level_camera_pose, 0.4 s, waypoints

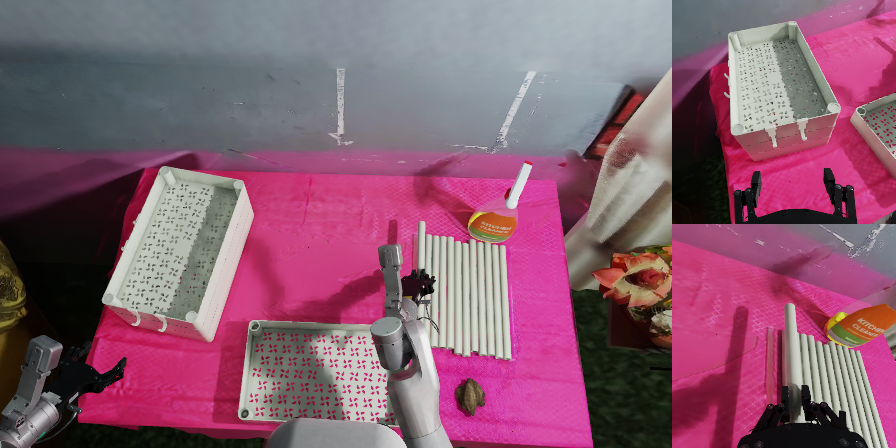R 185 1082 427, 34 55 76, 90 -43 -9, 14. L -437 951 213, 29 59 75, 92 3 -38, 70. Camera 1177, 0 89 46, 100 0 0
R546771357534555576590457491014 L391738303529559575592503462070

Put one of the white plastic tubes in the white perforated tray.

R533770342496563578589467531000
